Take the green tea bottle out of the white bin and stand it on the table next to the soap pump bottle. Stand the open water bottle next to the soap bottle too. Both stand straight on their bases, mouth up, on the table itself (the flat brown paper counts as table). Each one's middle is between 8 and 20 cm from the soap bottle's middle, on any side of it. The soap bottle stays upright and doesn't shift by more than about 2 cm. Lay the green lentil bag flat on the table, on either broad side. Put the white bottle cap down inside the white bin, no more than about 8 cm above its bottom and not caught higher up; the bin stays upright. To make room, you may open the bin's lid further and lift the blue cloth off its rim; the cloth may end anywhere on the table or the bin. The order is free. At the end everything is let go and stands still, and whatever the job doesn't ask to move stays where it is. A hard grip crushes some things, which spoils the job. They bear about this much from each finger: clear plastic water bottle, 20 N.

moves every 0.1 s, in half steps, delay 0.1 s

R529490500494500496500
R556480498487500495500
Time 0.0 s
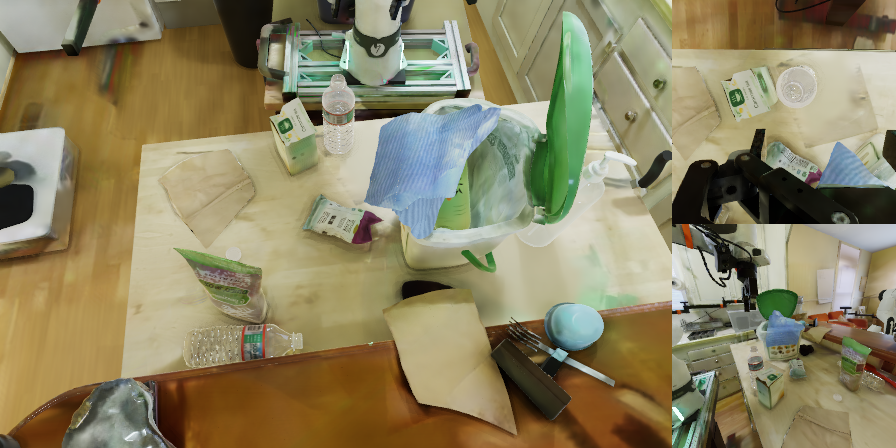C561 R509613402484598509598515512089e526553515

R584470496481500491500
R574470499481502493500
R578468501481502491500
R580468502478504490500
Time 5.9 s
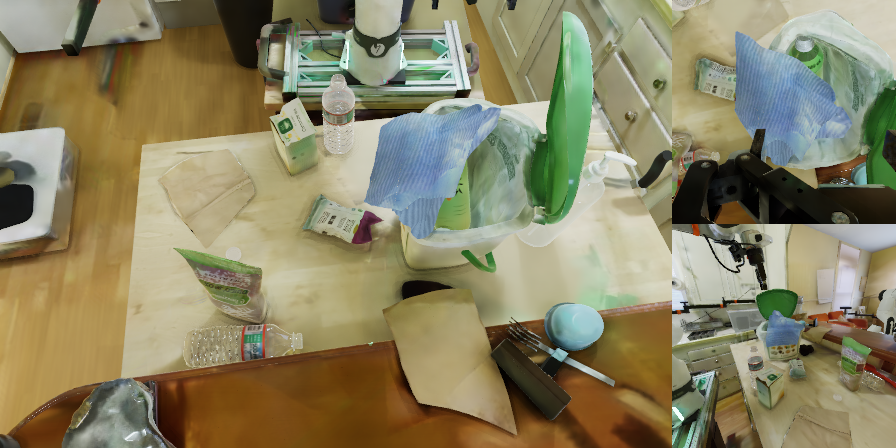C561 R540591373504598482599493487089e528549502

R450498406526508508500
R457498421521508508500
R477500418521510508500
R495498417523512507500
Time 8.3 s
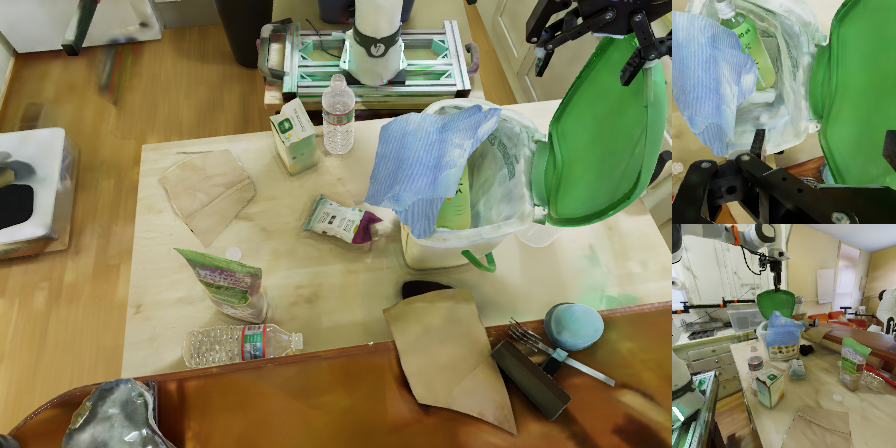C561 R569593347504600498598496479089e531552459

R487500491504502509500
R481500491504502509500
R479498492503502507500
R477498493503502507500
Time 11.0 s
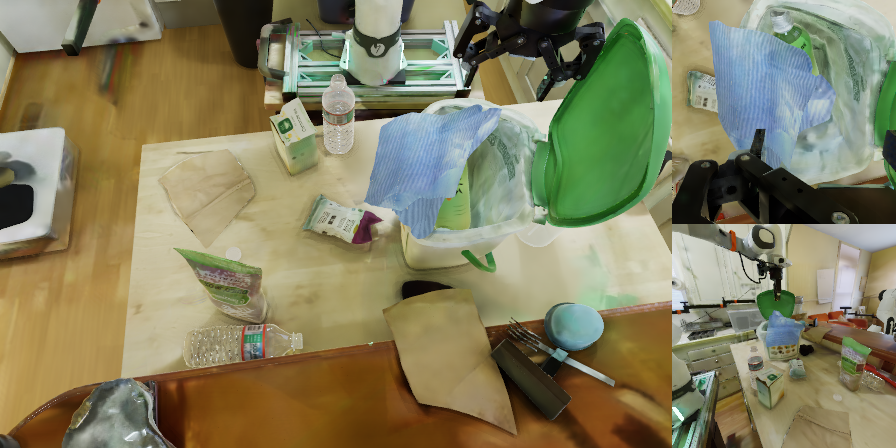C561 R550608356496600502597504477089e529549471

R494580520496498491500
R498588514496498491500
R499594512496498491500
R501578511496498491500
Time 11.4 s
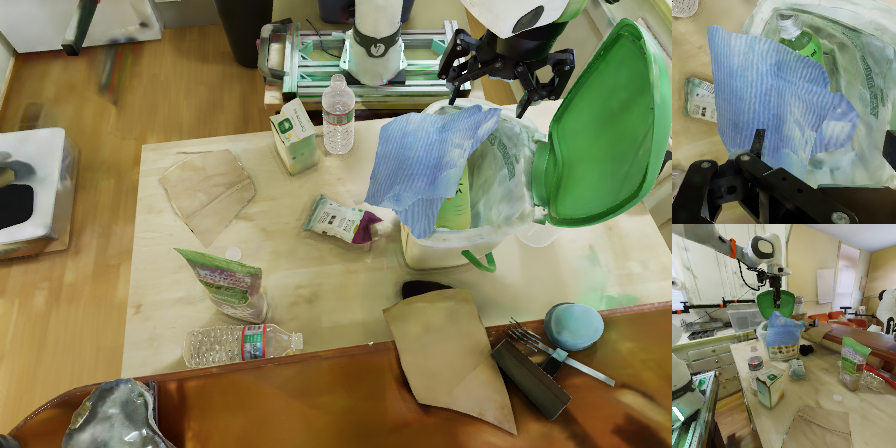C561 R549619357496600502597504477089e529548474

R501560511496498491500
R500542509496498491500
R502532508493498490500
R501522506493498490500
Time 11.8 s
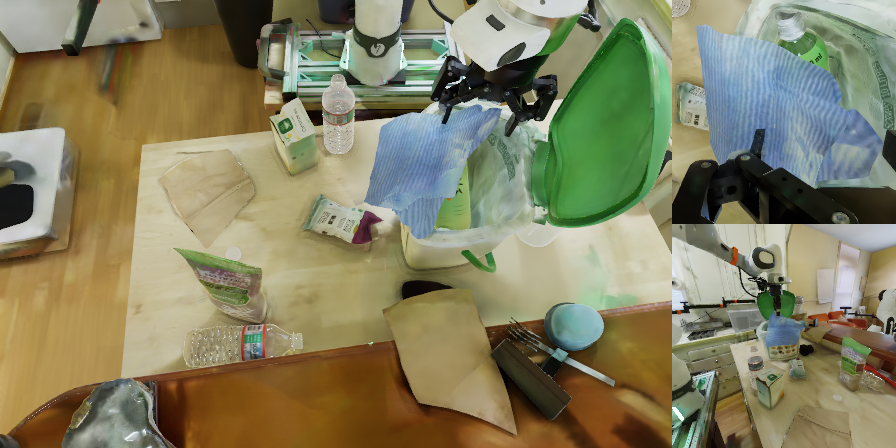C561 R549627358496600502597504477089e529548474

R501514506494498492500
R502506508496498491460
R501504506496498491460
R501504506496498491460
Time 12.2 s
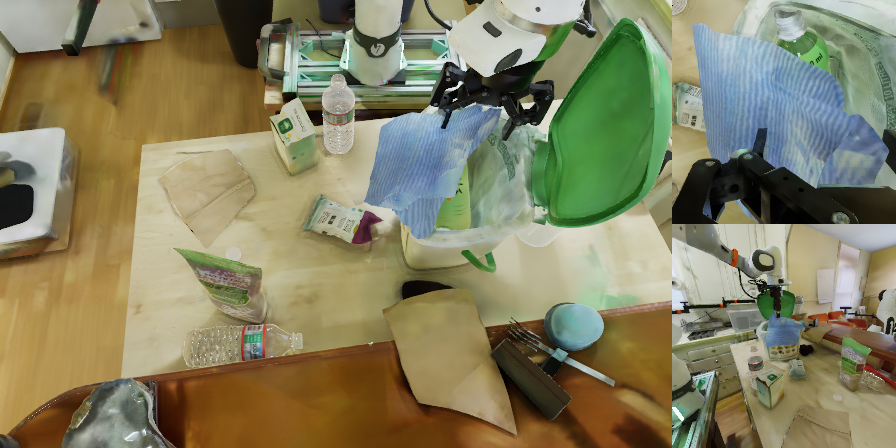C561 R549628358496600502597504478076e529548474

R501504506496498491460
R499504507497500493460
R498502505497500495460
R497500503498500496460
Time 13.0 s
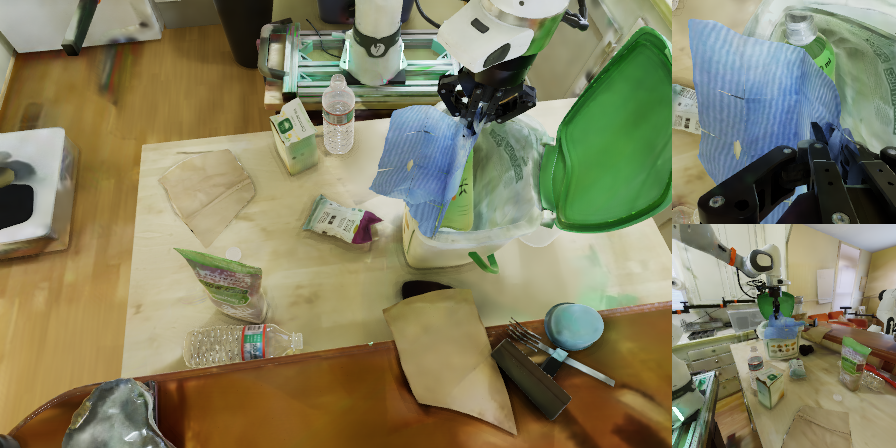C561 R549628359500600500598499478009e528548477

R503500497501500502491
R504500498501500502491
R504500498
R504500498
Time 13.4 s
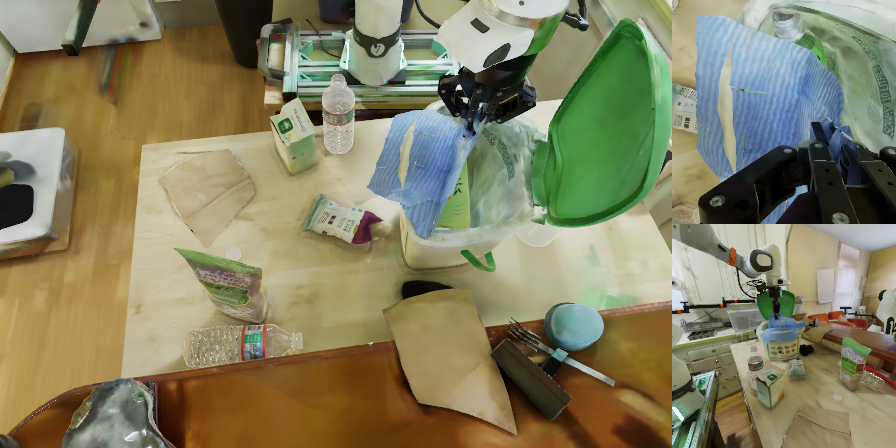C561 R549628359500600500598499478008e529548477

R504500498
hold
R499458498
R495414498
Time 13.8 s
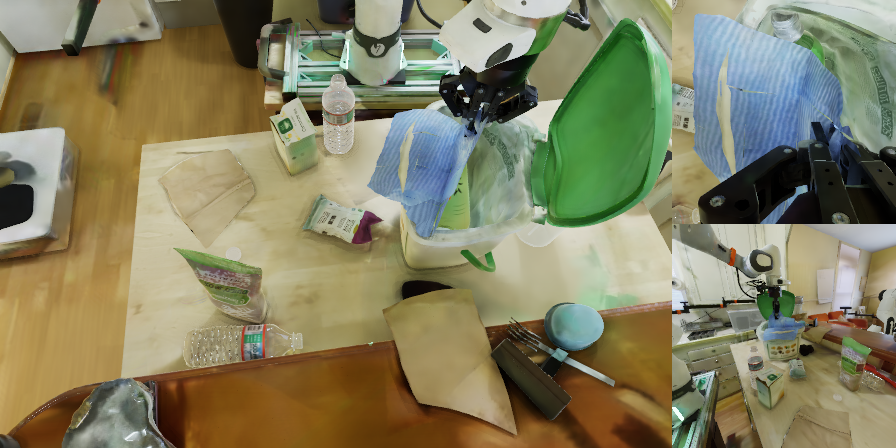C561 R549628359500600499598499478008e529548477

R472380502
R449362508
R422362516
R405368519
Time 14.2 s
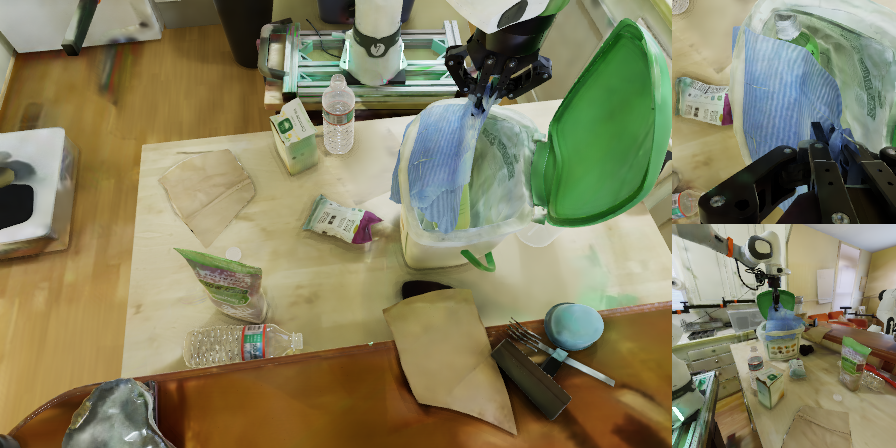C561 R546611359501600499597499478008e528548478

R415366517
R432360514
R457398507
R474438501
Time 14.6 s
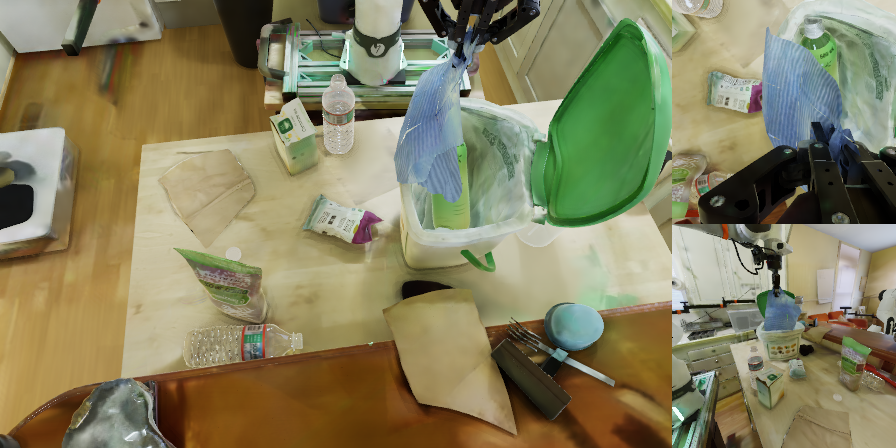C561 R536592362501600498597498477008e527547480

R482476495
R484496494505498502491
R484500494506498504492
R485498496
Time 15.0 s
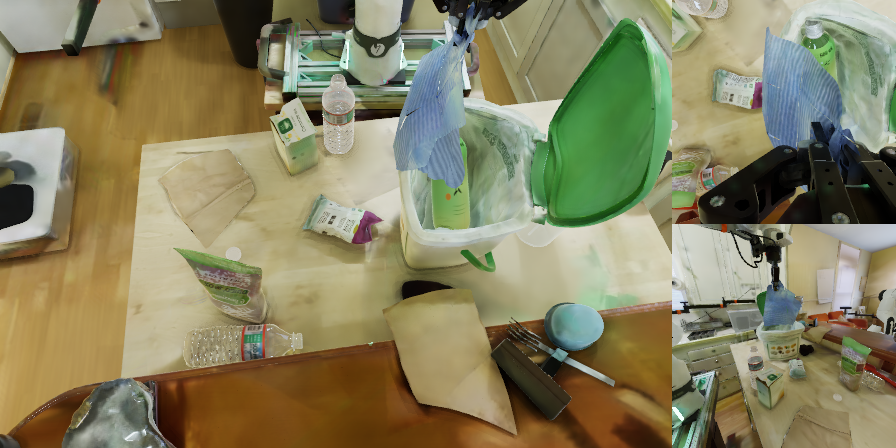C561 R536590362501600499598499478008e527548478

R488496497
R492494502
R495494504
R498496505
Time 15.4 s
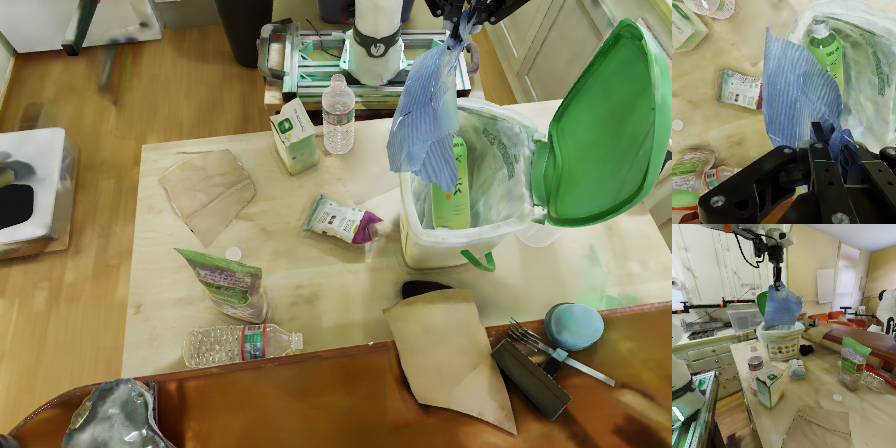C561 R534589361500600501598500478008e527548476

R500498504
R502502504
R500502504
R500502504
R500502504
R500502504
R502502504
R502502504
R502504504
R502504504
R501504502
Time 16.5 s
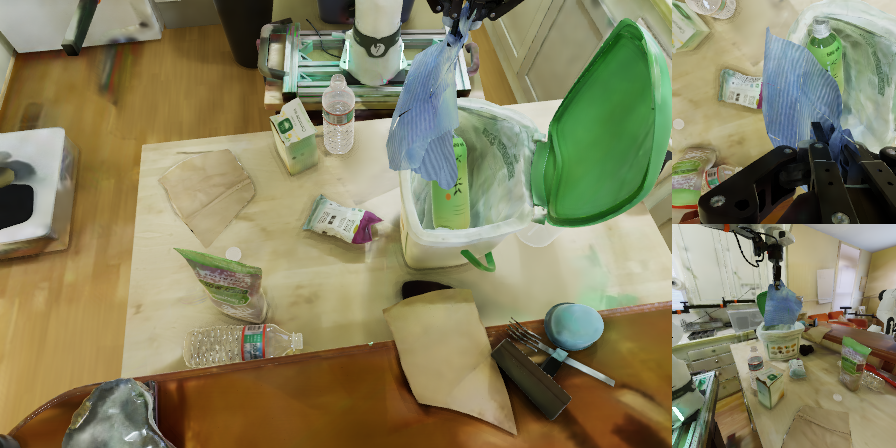C561 R534589361500600500598500478008e527548476

hold
hold
hold
hold
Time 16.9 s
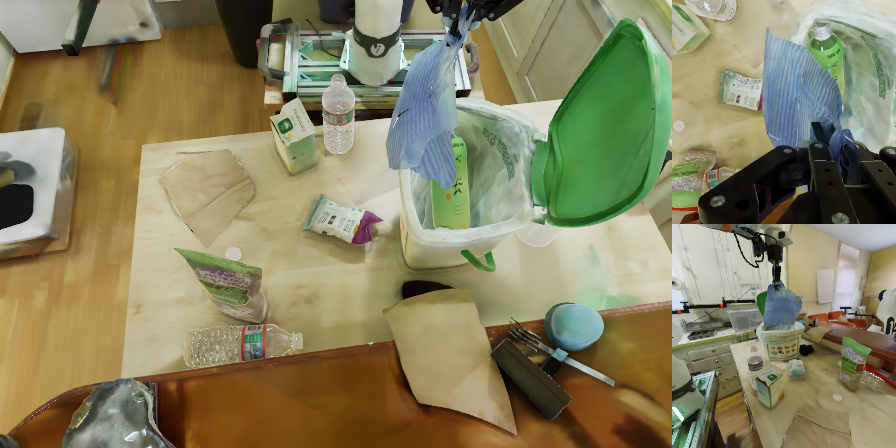C561 R534589362500600501598501478008e527548477

hold
R472498506
R443496515
R418496523
R428496520
R425496524
R424498526
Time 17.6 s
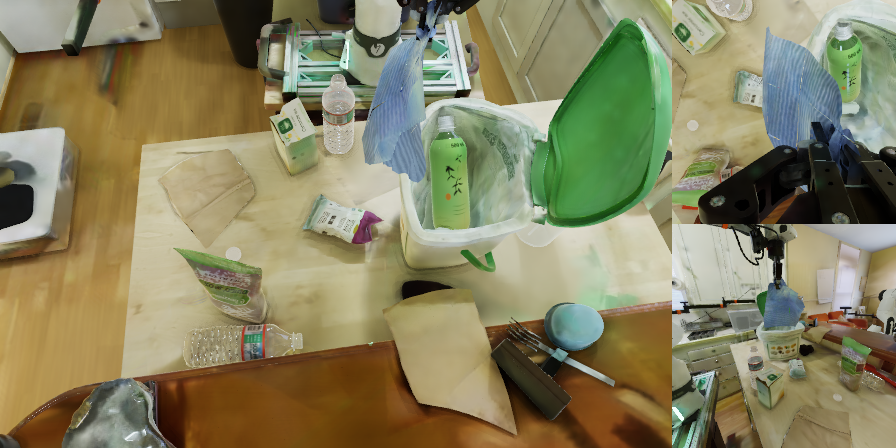C561 R523588365500600500598500478008e526547480

R416498528
R431498523
R429498524499508498492
R426498525499514498492
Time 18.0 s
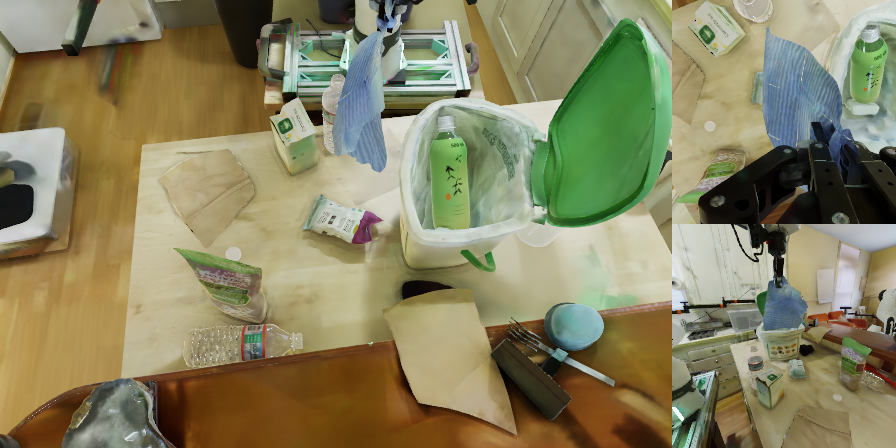C561 R511588368500600500597500477008e525547483

R416496528500520500492
R433498522500516500492
R431500523500520500492
R428504525500524500492
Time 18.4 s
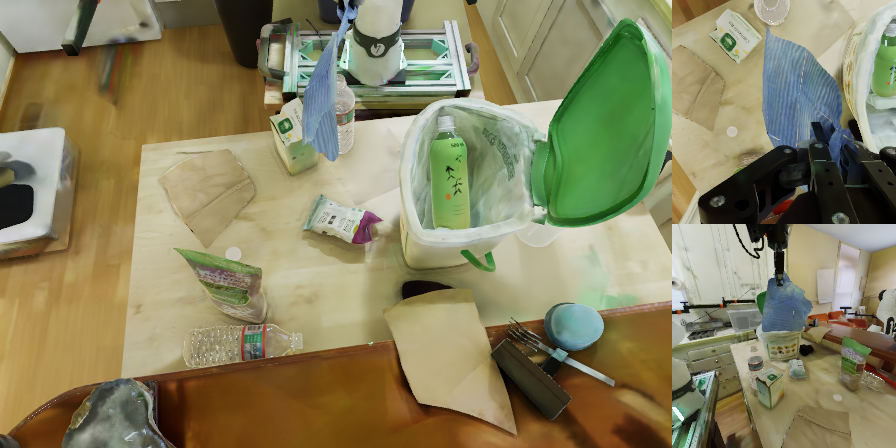C561 R500587372500600500595500468008e524547485

R416508528500530500492
R435506521500526500492
R435514521500528500492
R432520520498530501492
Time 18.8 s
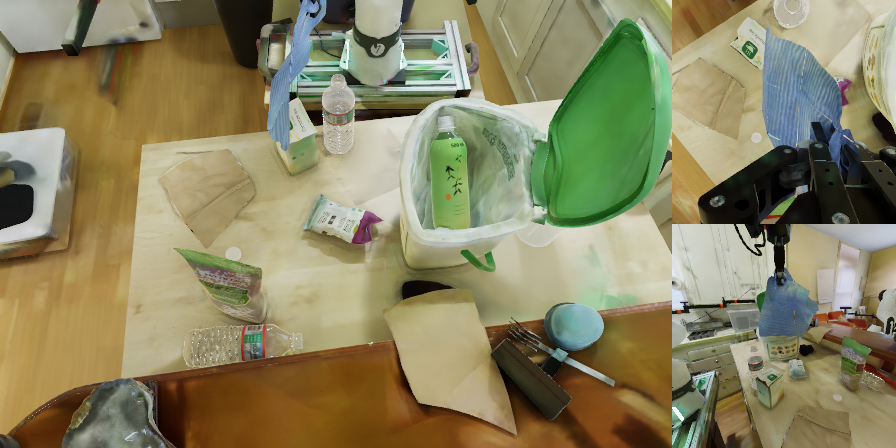C561 R489588376500600501591500458008e523547486

R422526523498534501492
R438522518498528501492
R436526519498530501492
R434528519498532501492
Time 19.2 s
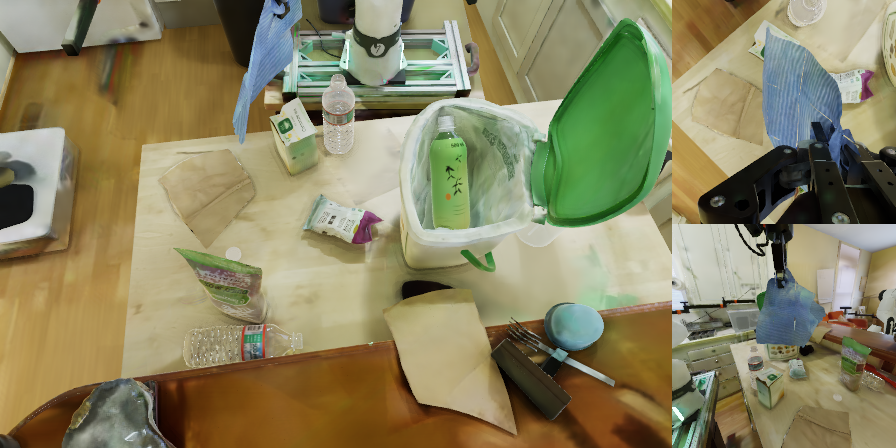C561 R478592380500600501584500446008e523547487

R424534522498534501492
R440528517498528501492
R438530518498530501492
R436534519498532501492
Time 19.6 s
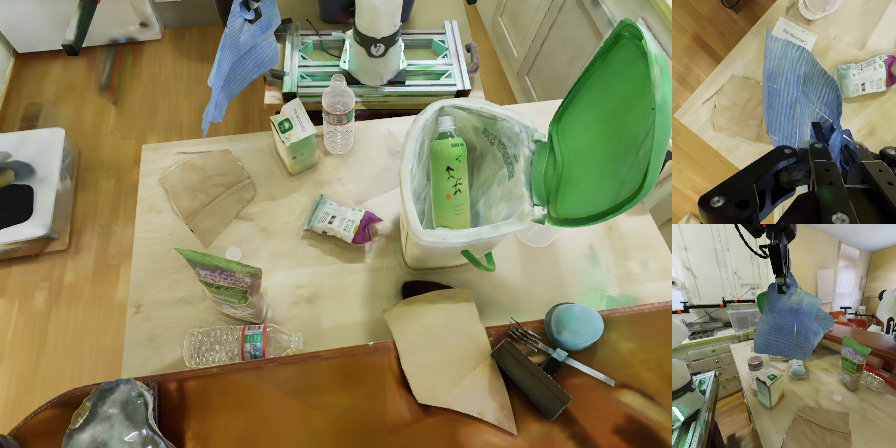C561 R468597383501600501576500435008e522547488

R426538521498534501492
R440532517498528501492
R437536516498530501492
R434540515499532503491
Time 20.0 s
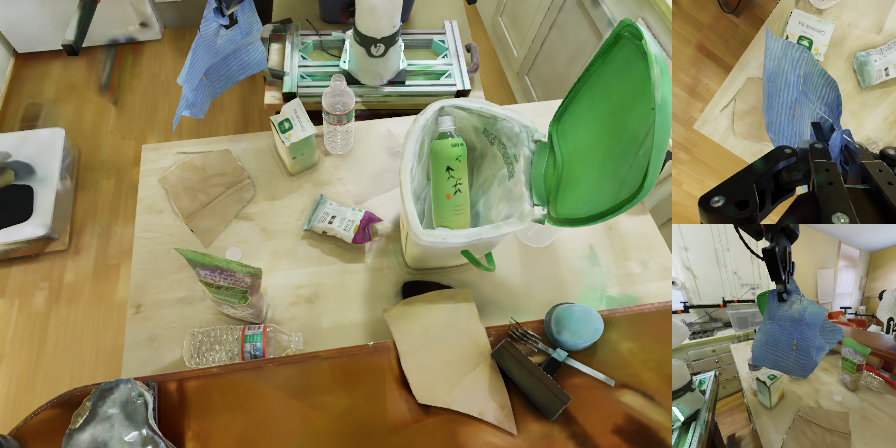C561 R459602388501600500567499426008e521547488

R426546517499536503492
R439538511501528502491
R439544511501530502492
R437550511501532502492
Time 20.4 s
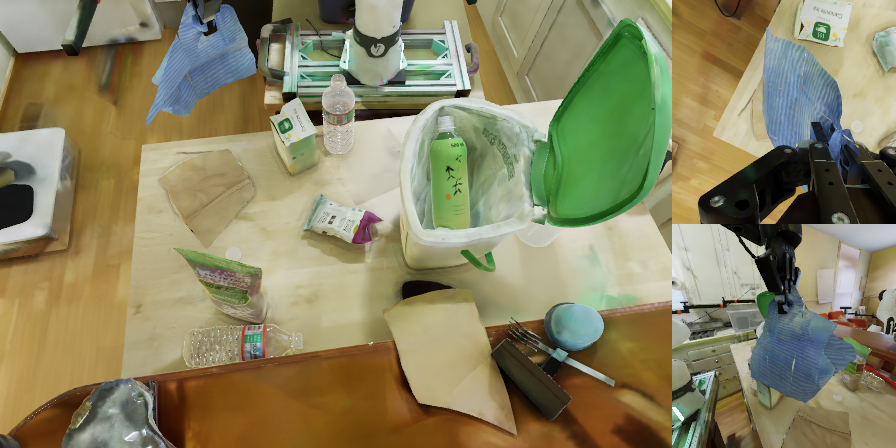C561 R450608391501600500557500418008e520547488

R429558513501536502492
R443548511500528500492
R447556509500530500492
R452566507501532502492
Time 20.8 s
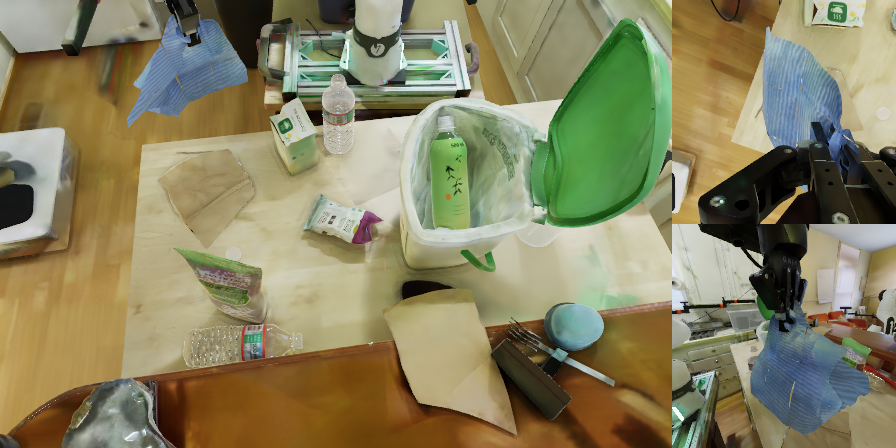C561 R442616395501600500545500411008e519547486

R453578508499536503492
R464562503500530500492
R475568503500530500492
R482574499500532500492
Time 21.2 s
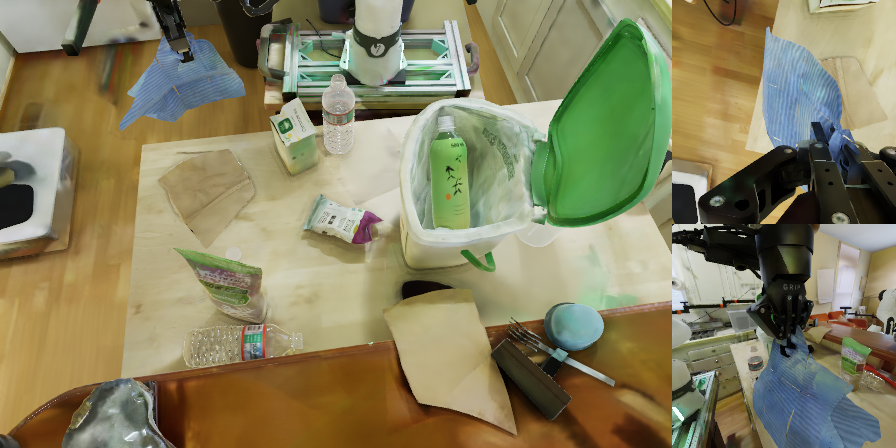C561 R437626397500600500533500406008e518548485

R488588499498536501492
R490572498498530501492
R493576494498530501492
R493578490498530501492
